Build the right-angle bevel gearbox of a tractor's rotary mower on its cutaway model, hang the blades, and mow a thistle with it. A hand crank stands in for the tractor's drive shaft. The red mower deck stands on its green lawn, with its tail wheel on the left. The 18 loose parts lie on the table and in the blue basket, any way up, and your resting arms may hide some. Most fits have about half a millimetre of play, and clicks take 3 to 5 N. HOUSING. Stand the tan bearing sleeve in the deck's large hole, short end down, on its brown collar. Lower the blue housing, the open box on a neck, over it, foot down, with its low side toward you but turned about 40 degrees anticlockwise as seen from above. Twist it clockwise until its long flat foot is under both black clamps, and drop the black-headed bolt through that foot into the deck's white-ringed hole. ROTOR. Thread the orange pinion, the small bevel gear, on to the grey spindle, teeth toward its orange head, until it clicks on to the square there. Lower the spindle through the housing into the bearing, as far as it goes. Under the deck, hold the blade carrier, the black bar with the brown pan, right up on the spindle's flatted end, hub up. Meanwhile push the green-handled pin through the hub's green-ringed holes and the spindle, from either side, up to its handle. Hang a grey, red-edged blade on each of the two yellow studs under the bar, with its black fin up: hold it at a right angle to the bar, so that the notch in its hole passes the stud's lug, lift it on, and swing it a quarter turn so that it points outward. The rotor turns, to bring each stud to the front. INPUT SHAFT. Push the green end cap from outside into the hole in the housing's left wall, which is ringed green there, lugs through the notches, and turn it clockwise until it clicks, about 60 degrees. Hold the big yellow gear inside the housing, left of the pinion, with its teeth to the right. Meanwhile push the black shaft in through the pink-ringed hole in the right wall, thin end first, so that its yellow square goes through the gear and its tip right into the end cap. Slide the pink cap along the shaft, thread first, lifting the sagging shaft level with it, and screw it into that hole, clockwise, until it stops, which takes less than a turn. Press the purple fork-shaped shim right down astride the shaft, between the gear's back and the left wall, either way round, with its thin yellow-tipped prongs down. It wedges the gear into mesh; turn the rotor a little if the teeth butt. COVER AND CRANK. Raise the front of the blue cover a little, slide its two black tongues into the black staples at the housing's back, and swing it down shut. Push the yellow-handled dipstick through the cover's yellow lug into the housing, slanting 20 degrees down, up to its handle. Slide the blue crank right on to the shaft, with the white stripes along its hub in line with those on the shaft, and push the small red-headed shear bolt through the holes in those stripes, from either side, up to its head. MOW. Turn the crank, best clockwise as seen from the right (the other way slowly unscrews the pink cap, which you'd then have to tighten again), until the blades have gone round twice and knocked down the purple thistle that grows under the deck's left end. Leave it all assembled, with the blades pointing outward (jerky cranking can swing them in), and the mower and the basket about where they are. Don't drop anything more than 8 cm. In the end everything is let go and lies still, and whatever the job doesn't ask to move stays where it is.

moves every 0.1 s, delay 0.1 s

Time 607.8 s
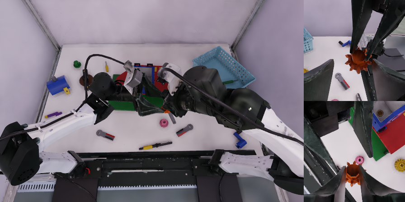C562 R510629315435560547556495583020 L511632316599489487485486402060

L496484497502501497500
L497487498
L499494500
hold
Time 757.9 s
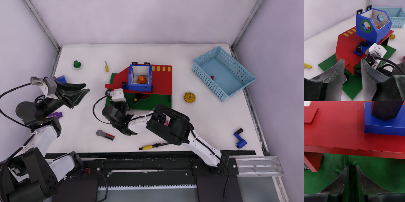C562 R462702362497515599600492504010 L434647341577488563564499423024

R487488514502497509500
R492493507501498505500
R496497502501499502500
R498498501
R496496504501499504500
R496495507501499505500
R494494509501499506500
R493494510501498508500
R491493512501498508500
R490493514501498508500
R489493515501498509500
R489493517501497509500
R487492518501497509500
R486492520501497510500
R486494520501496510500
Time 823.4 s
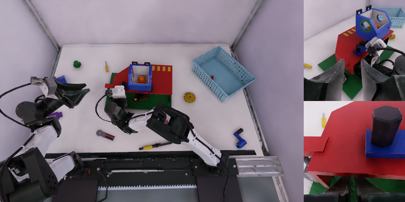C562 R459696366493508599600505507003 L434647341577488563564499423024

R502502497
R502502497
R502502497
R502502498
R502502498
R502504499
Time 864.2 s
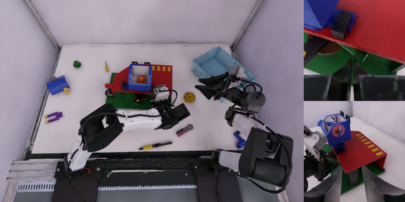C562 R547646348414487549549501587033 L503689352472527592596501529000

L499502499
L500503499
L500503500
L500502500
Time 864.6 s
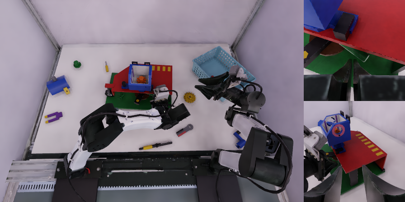C562 R547646348414487549549501587033 L503689351471526592596502529000

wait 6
R500488509502504501500 L504499487499501499540
R501476518503508503500 L508495475499501499540
R502473520503510504500 L507494474499501499538
R504469523502513505500 L512493472496503500507
R507470525500515506500 L512494476493504502500
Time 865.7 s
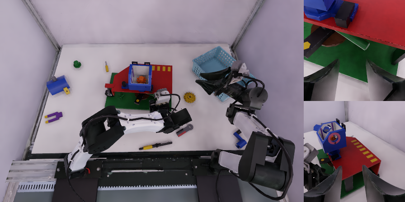C562 R547638351417483553554497584033 L505689345474528592596502527044

R509465528499518507500 L512495478490505504500
R508473523499515506500 L510497483490504503500
R510474521497516506500 L514500482488507503500
R512473520496517506500 L519501482486509503500
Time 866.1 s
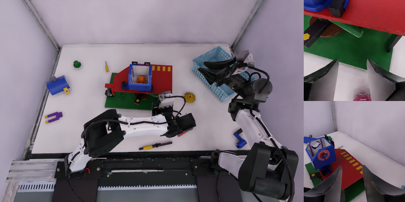C562 R549628357425478562564498577033 L508688340476533591597506523044

R512467520496519506500 L524501483485511503500
R514460515497521505500 L530498482484514503500
R516461512496523505500 L532497483484516503500
R517471510495521504500 L529498485485515503500
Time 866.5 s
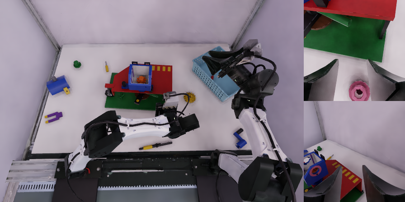C562 R552614361437475574576502565033 L514688337484543589599511513044

R519474505494523503500 L530497485485517504500
R521476501492524502500 L534495485485519503500
R518483500492521502500 L530495486488517502500
R520481491493522500500 L532495485488519502500
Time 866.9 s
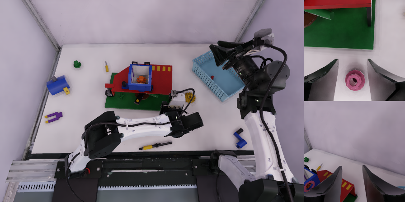C562 R556602360453475585587505549033 L520688334493554584599517498044

R523485485492523499500 L532495485488520502500
R521492487491521499500 L530494487490518501500
R522491480492521497500 L531492487490518501500
R524494476491521496500 L531493485489520501500
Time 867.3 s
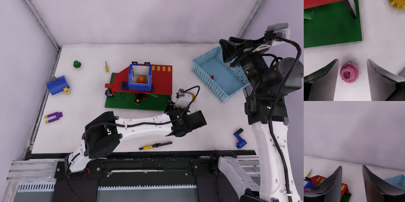C562 R561594354470478593595506532033 L524688332502561579596520482044

R522499478491519496500 L529494486490518501500
R522499474491518496500 L529495484488521502500
R522501472491517495500 L530496483487523503500
R521502472492516495500 L530498481485526504500
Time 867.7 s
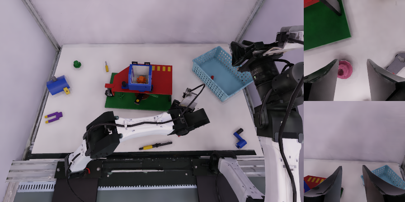C562 R567590345485484598599504515033 L530688329511569572591521465044

R519505475492514495500 L527500479484527506500
R513508485493510497500 L520504478483527507500
R509508494495506498500 L516507476481526508500
R505506501497503498500 L509510474479525509500
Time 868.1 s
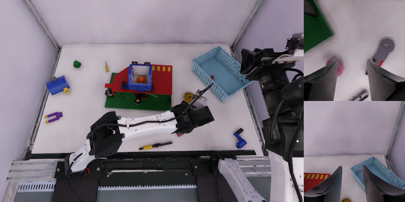C562 R571590338496489599600502504033 L536690324521579558579521443044

R502504503 L506512475478523509500
R501501503 L502507482483517506500
R500500503 L499505484483515505500
R500499503 L499502485484513504500
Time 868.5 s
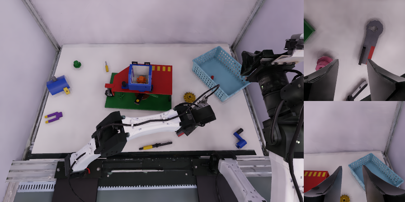C562 R572591338497491600600501503033 L537695319521589541567517428044

R500499503 L501500485484513503500
R499499503 L502499488487510501500
R499499503 L500499489488509501500
R499499503 L500497489488508501500
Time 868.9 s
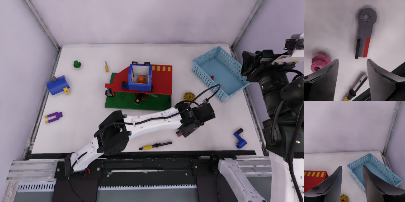C562 R572591338498491600600500503033 L536697315520594529559511420044

R499499503 L502497489487508500500
R498500502 L502497489487508500500
L501497489487508500500
L501495491490506499500
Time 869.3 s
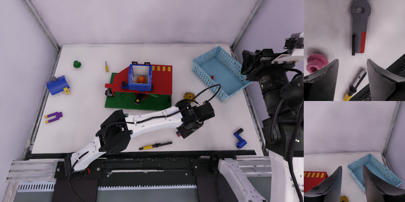C562 R572591338497491600600500503033 L535699313519596520554506416044

L503493494492504498500
L503492496494503498500
R500502500 L504492497495502497500
R500502500 L505492498496502497500
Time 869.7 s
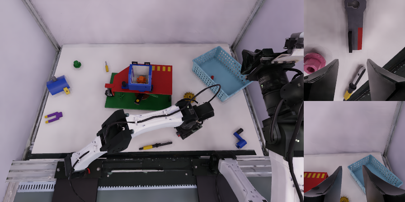C562 R572591338497490599600500503033 L535699312518597516552504415044

R500502500 L505492499496501497500
R500502500 L505492499497501497500
R501502500 L504494500498501498500
R501502500 L501499499
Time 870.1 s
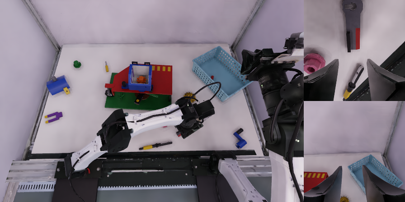C562 R571591338497490599600500503033 L536697312521597513552500414044

R501502500
R501502500
hold
hold
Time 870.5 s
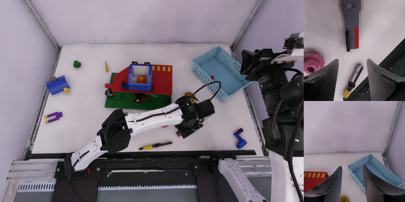C562 R571591338497490599600500503033 L536697312521597512551500414044

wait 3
L501509501501498499500
L502516501502496499500
L502522501503495499500
L502523501502496499500
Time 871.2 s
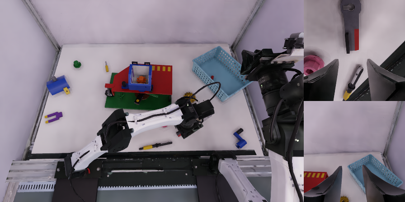C562 R572591339497491600600500503033 L536700312520597512552500414044

L504519501502498499500
L506516502
L505516501
L503516500501500499500
